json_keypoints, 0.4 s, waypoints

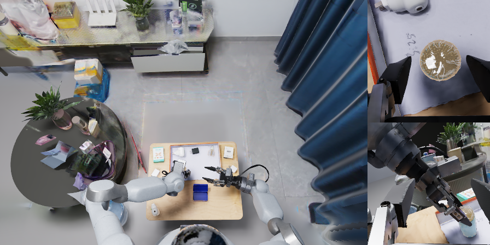R 408 -67 193, 26 96 11, 93 -22 -28, 63. L 469 56 57, 48 -13 -87, -25 -97 1, 65. Camera 64 20 1535, 43 2 -90, 0 -100 -2
{"right": {"points": [376.9, -182.3, 179.4, 369.4, -57.9, 204.4, 447.2, -76.4, 180.7]}, "left": {"points": [411.7, 71.5, 161.0, 458.4, 14.9, 57.1, 479.9, 96.9, 56.6]}}

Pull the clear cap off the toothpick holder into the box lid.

{"right": {"points": [377.5, -182.4, 179.3, 369.8, -58.0, 204.3, 447.7, -76.5, 180.6]}, "left": {"points": [412.4, 71.6, 161.3, 465.9, 40.6, 57.3, 473.9, 71.3, 57.0]}}
